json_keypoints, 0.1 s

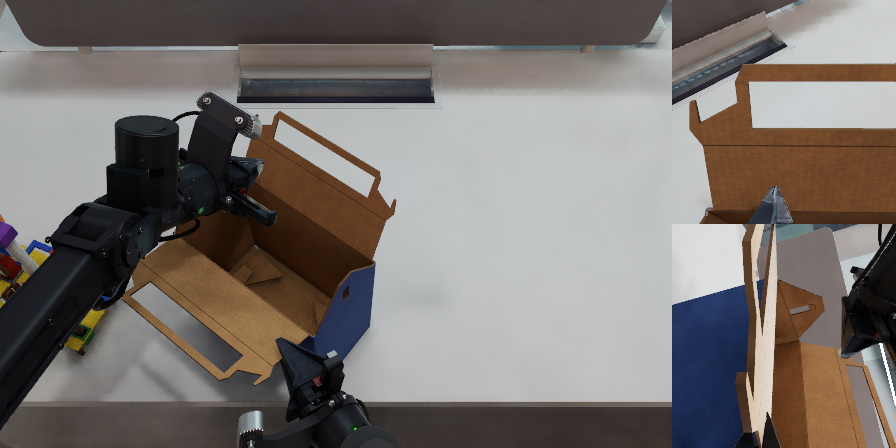R 250 72 204, 82 56 -10, 23 -17 96, 2. L 461 114 263, 69 -53 -49, -60 -80 0, 0. Camera -3 10 867, 53 1 -85, 1 -100 -1
{"right": {"points": [151.8, 4.6, 216.4, 247.9, 73.6, 193.5, 253.1, 69.9, 215.1]}, "left": {"points": [377.6, 177.1, 322.3, 454.8, 106.1, 263.1, 466.8, 122.1, 263.0]}}

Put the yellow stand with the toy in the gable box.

{"right": {"points": [150.6, 5.4, 217.1, 241.3, 79.2, 176.9, 255.7, 68.5, 233.9]}, "left": {"points": [367.9, 186.7, 329.3, 443.8, 115.3, 269.0, 456.0, 131.2, 268.9]}}
